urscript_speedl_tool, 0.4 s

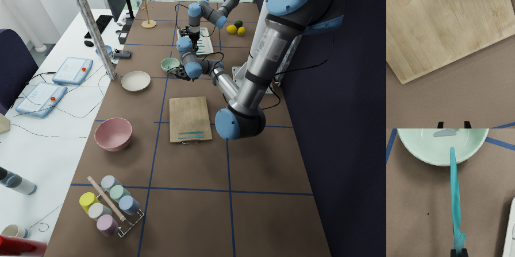R 6 900 1292, -1 100 0, -28 -1 96, 10. L -12 863 970, 9 96 27, -94 -1 35, 27. Camera 994, 0 82 57, 100 0 0

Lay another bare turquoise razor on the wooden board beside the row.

speedl(in_tool([0.073, -0.119, 0.000, 0.00, -0.01, -1.59]), a=5) # right
rq_move(255) # right
speedl(in_tool([-0.097, 0.009, 0.032, -0.14, -0.10, -0.39]), a=5) # left
rq_move(177) # left
